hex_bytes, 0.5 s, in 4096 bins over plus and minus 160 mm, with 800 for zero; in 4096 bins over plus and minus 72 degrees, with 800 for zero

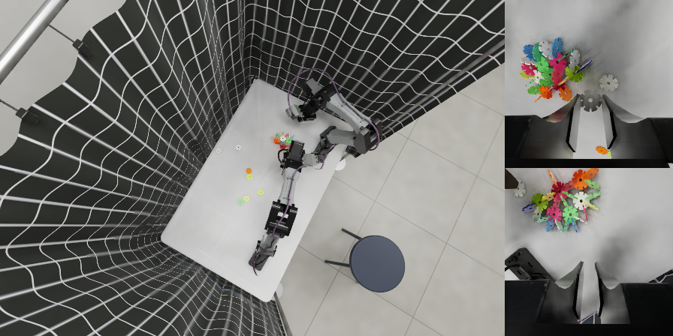R 247 1265 500, -48 84 -25, -39 5 92, 15. L 196 1324 325, 30 89 36, 17 32 -93, 30. Camera 1385, 1 98 21, 100 -1 0

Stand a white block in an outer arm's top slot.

7FE7FE7FF8037FF7FFD2F8CF74880F6F060FAC2FFF
